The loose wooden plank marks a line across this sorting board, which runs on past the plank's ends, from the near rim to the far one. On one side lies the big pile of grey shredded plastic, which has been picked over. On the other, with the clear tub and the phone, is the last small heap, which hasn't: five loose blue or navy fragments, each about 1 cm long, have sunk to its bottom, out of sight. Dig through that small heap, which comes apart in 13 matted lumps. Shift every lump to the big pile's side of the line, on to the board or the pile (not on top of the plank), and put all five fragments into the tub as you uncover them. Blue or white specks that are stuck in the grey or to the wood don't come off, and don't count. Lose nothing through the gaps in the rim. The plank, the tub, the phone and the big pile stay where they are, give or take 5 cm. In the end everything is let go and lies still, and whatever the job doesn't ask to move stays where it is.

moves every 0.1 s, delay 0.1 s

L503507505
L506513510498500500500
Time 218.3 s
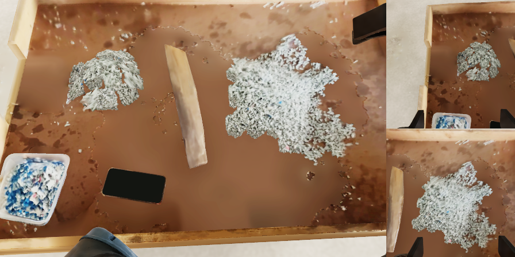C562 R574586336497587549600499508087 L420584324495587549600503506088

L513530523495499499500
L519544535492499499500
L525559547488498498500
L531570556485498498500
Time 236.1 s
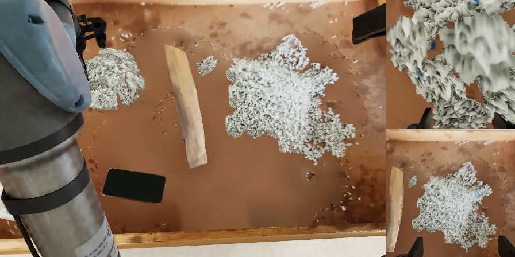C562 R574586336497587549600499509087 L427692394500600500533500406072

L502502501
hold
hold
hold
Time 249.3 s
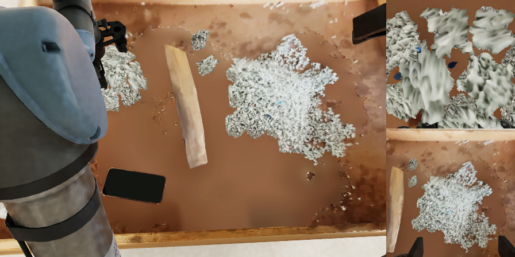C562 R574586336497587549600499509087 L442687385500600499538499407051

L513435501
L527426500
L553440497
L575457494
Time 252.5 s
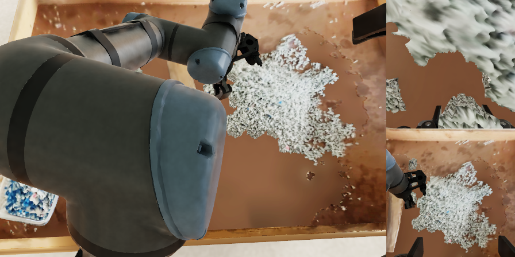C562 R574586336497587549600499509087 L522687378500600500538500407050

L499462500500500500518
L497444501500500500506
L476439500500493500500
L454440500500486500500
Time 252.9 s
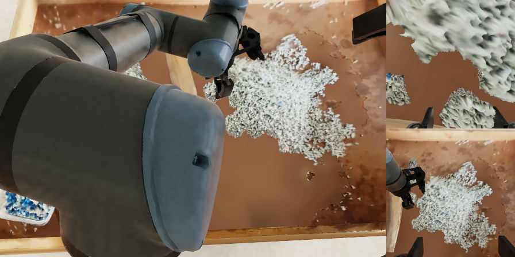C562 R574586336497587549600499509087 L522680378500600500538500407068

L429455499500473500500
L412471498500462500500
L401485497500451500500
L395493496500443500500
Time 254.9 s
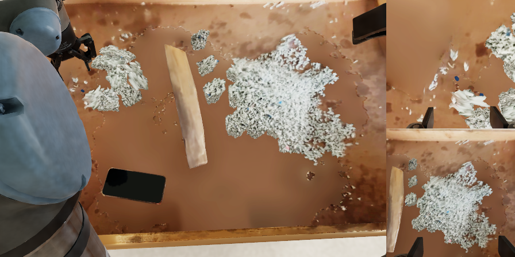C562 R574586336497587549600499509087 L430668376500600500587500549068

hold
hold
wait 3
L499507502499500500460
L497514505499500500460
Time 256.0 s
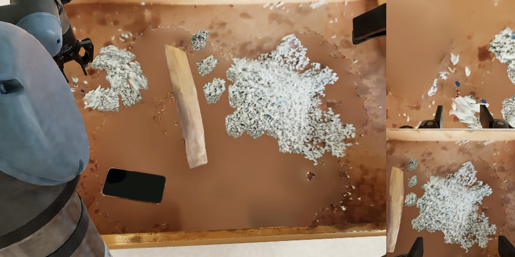C562 R574586336497587549600499509087 L429673378500600500587500549039

L496553506
L498547503
L499537501
L500529500
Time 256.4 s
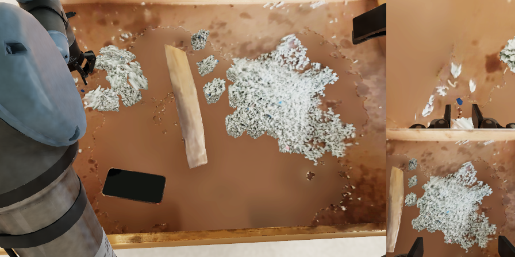C562 R574586336497587549600499509087 L428686380500600500587500549028

L500520500
L500513499
L500508499
L500505499
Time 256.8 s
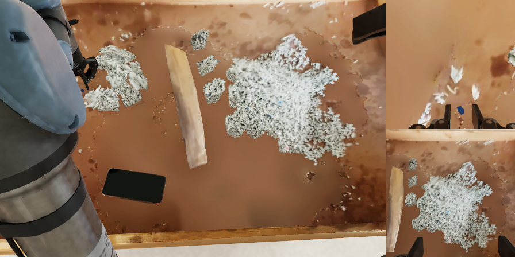C562 R574586336497587549600499509087 L428691380500600500587500549028

L500503500
L500503500
L500502500
hold
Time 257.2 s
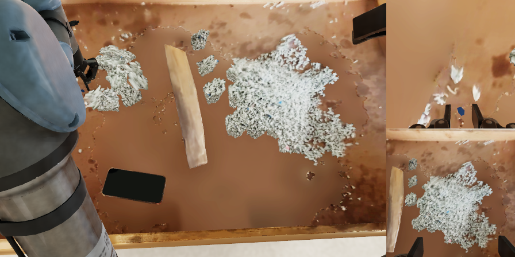C562 R574586336497587549600499509087 L428692380500600500587500549028

hold
hold
hold
L500500500500500500472
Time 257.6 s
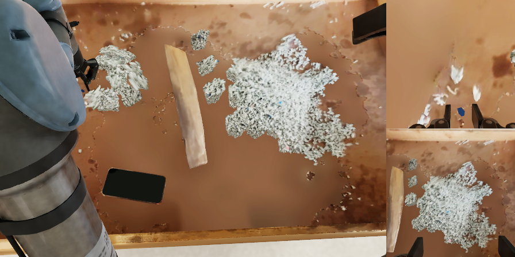C562 R574586336497587549600499509087 L428692380500600500587500549028

L500500500500499500472
L500500500500499500472
hold
L500500500500499500479
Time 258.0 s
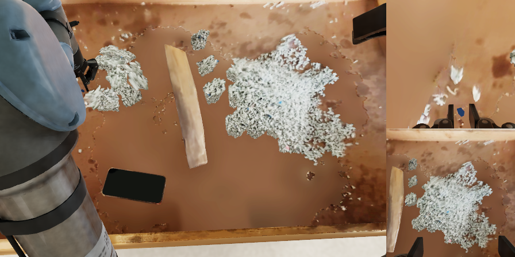C562 R574586336497587549600499509087 L428692380500600500587500550014

L500501499500500500493
L500501499500500500493
L500493499500500500493
L500485500
L499465497
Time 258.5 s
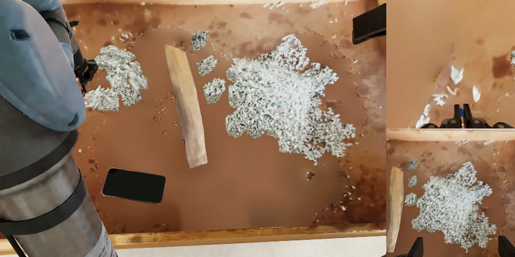C562 R574586336497587549600499509087 L428692380500600500587500550007

L499446496
L495442473
L491444450
L487458426
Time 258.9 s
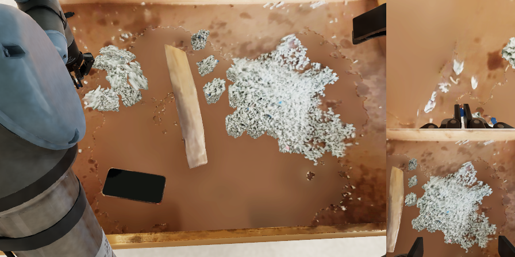C562 R574586336497587549600499509087 L427682378500600500586500550007

L485471409
L484481399
L483488394
L483491392
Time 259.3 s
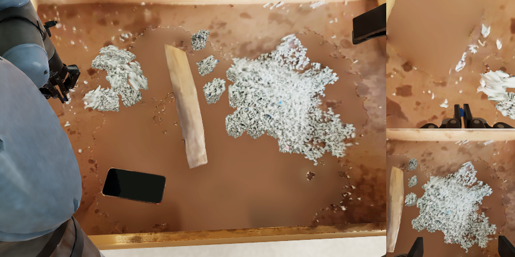C562 R574586336497587549600499509087 L424673357500600500586500550007

L483493391
L483494391500501500493
L483496391
L486514406
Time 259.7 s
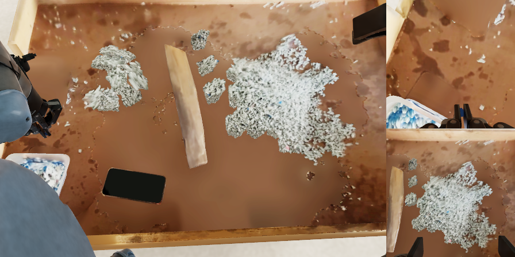C562 R574586336497587549600499509087 L419671331500600500586500550007

L489531421
L493539447
L496540468
L498530483
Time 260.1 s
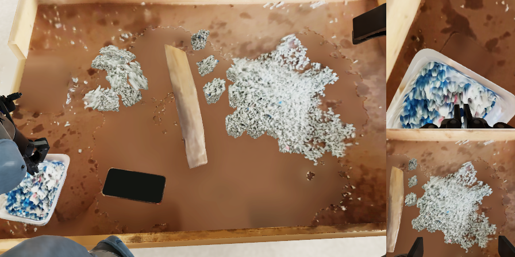C562 R574586336497587549600499509087 L416677311500600499587500550007

L500519492
L500511496
L500505498
L500502499
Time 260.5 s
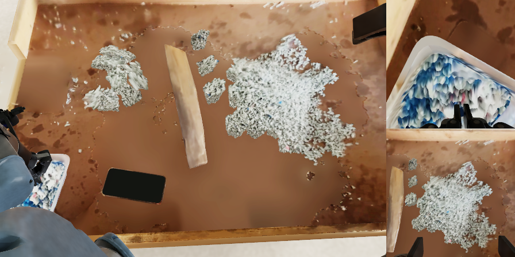C562 R574586336497587549600499509087 L416682308500600500587500550007

hold
hold
hold
hold
L500499500500501500538
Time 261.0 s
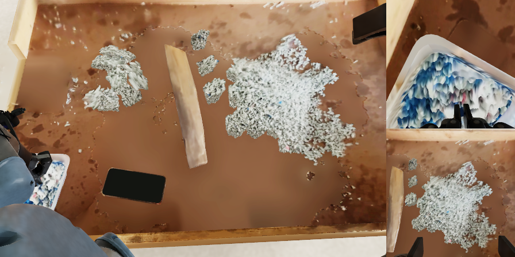C562 R574586336497587549600499509087 L416683308500600500587500550007

L500498501500500500538
L500490501500500500538
L501482501500500500538
L512468514500499500533
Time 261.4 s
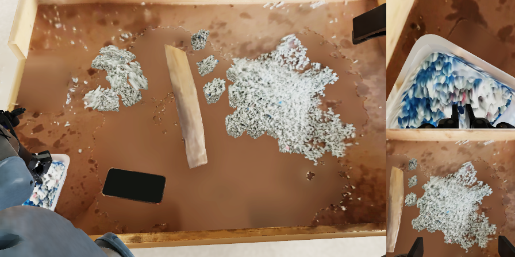C562 R574586336497587549600499509087 L416682308500600499587500549020

L523458525500497500518
L542462545500494500500
L557470560501490500500
L568480571501487500500
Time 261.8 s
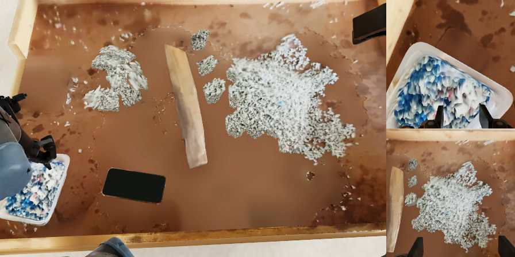C562 R574586336497587549600499509087 L420674314500600500586500551045

L576487578500484500500
L580492582500482500500
L582494583500481500500
L583495584500481500500
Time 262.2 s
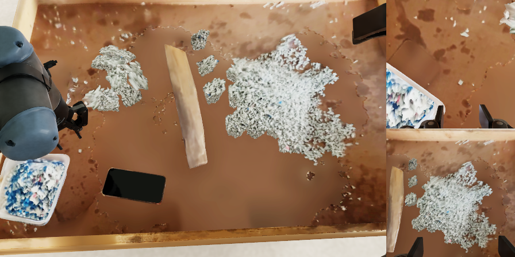C562 R574586336497587549600499509087 L437670332500600500579500561045

L583495584500481500500
L580496581500483500500
L577496577500485500500
L564497563500488500500
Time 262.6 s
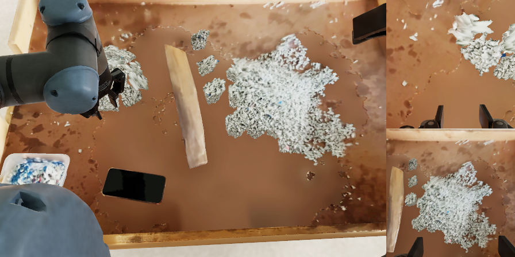C562 R574586336497587549600499509087 L456668352500600500569500573045

L552498551500492500500
L535499534500495500500
L521499520500497500500
L512500511
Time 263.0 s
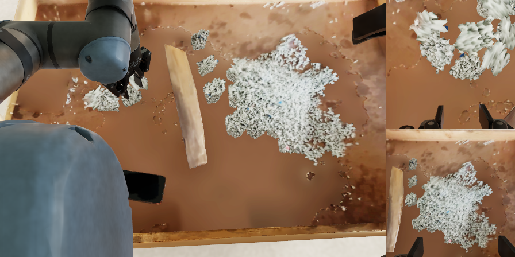C562 R574586336497587549600499509087 L469668365500600500563500578045

L506500505
L503500503
L502500501
hold
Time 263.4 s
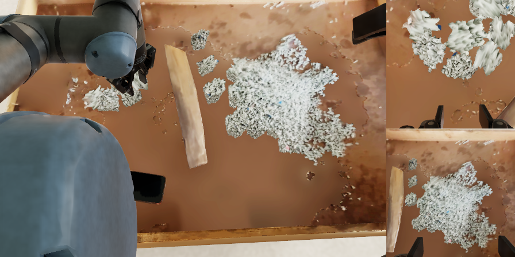C562 R574586336497587549600499509087 L471668367500600500562500579045

hold
hold
hold
hold
L496505502500502500527
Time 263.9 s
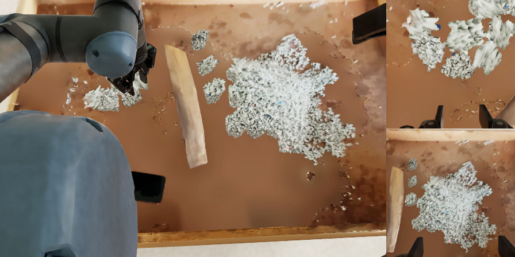C562 R574586336497587549600499509087 L471668367500600500562500579045

L493511505500503500527
L489524508500507500527
L487536510500509500527
L489548508500508500520
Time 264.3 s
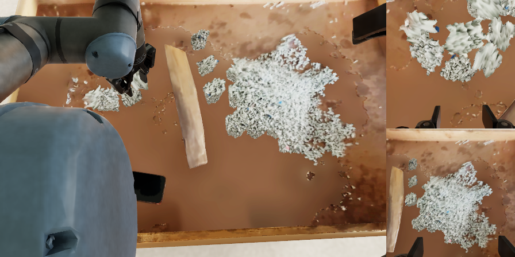C562 R574586336497587549600499509087 L470670368500600500564500577060

L492556505500506500505
L495554503500503500500
L497550501
L497542502
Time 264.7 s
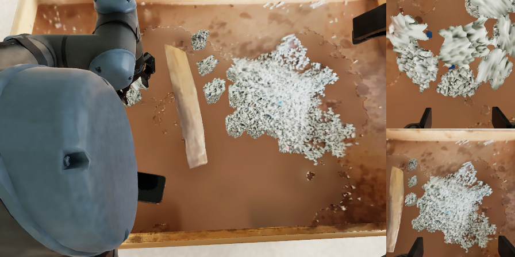C562 R574586336497587549600499509087 L468682370500600500568500573073

L496536503
L491525507
L486517511
L484510514
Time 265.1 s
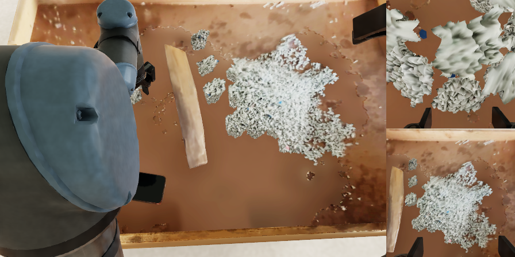C562 R574586336497587549600499509087 L467691371500600500568500573072

L482504517
L486502513
L490501509
L494501505
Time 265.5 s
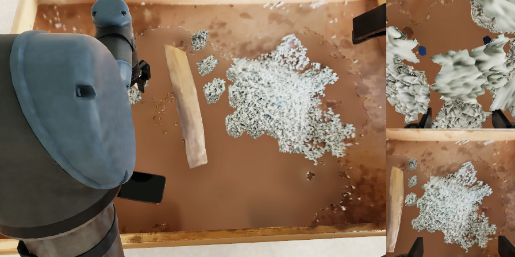C562 R574586336497587549600499509087 L463693374500600500568500573072

L497500502
L498500501
hold
hold
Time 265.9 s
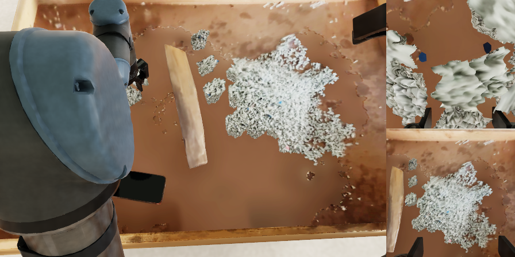C562 R574586336497587549600499509087 L462693375500600500568500573072

L500501500500501500460
L501501500500500500460
L501501500500500500460
hold
